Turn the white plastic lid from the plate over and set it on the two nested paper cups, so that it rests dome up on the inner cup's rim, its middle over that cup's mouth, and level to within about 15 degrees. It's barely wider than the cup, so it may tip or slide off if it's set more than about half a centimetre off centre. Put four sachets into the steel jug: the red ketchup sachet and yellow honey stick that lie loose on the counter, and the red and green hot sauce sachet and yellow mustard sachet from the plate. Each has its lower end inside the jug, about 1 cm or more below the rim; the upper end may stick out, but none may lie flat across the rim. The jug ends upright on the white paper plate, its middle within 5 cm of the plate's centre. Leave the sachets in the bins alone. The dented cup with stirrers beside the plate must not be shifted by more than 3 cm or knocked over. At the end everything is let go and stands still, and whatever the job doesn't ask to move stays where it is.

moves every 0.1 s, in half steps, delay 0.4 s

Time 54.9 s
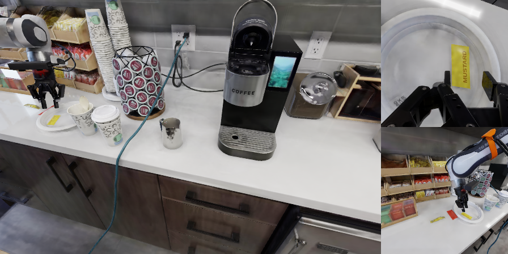C537 R345608422503590457400499491046e358494344

R507558510
R505550511
R505540514
R505528514
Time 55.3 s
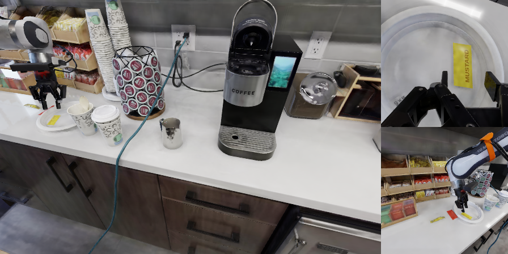C537 R346611422504590456400500491052e358497345

R505522514
R505520514
R505522511
R505524511
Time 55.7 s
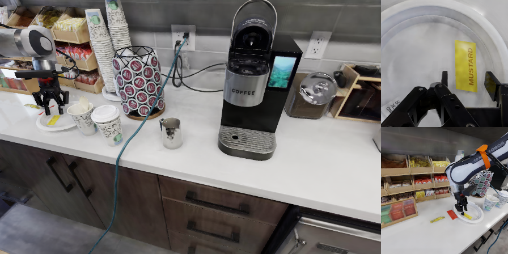C537 R346617422504589455400499491052e358500347

R505526511
R505520511
R505516511
R505516511503496500460
